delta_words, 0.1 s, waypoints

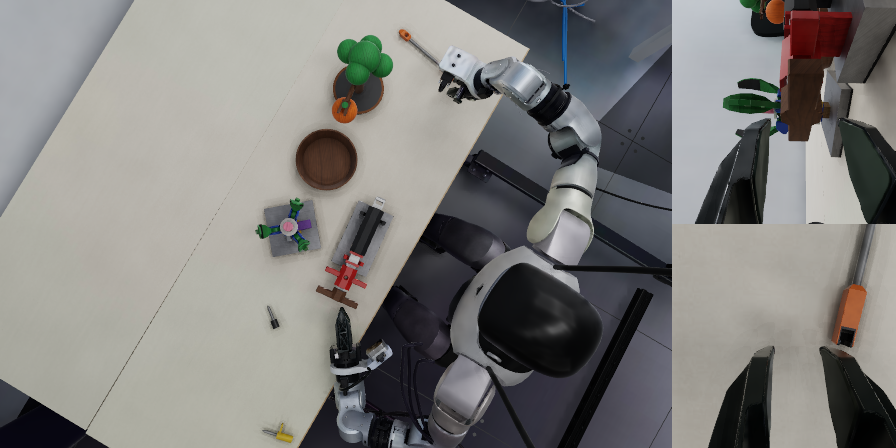R 245 1029 318, -33 93 16, 51 3 86, 26. L 14 1014 -146, -10 -1 100, 3 100 2, 35. Camera 1083, 0 100 4, 100 0 0

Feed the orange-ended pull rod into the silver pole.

R right 15 down 6 away 19 tipnear 1 cw 6 tipright 4 close 1 L down 1 away 1 tipaway 0 close 1
